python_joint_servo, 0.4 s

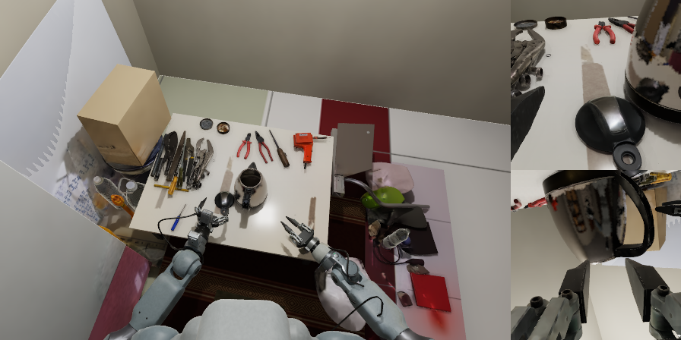R joints -71 28 1 108 -123 -16 17, 455 -134 112, 68 72 -8, -71 69 17, 31. L joints 71 -53 -8 -115 -32 14 -15, 538 147 94, 93 -27 -25, -28 -96 0, 101. Camera 65 -12 1269, 47 0 -88, 3 -100 1
right.servo_j([-1.237, 0.485, 0.023, 1.885, -2.155, -0.272, 0.296])
right.gripper.move(0.031)
left.servo_j([1.232, -0.932, -0.147, -1.999, -0.566, 0.247, -0.269])
left.gripper.move(0.101)

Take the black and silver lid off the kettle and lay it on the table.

right.gripper.move(0.030)
left.servo_j([1.228, -0.905, -0.136, -1.961, -0.583, 0.263, -0.214])
